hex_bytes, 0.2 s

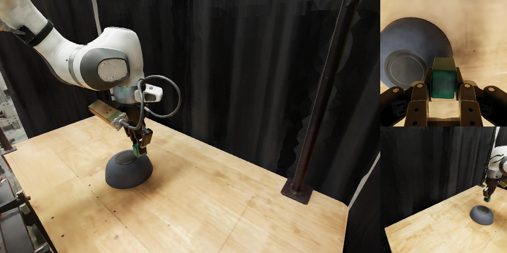R -172 364 509, -1 100 -2, 72 -1 -69, 28. Camera 489, -1 49 87, 100 2 0

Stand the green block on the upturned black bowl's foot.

7876E78108038077FAFFF
